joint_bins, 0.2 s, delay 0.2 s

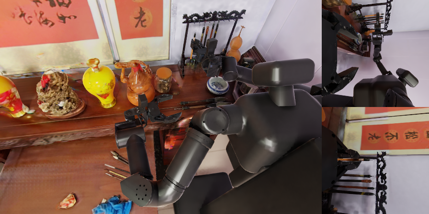R joints -61 -11 70 -95 -56 12 -62, 627 117 553, 98 18 0, 18 -98 -1, 9. L joints 54 38 47 -124 56 -5 -84, 214 273 489, 25 -97 -4, -97 -24 -2, 103. Camera -285 424 1173, 58 -7 -81, -12 -99 0

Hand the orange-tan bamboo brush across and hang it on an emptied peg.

127 131 127 135 129 127 130 0 128 128 128 128 128 128 128 255
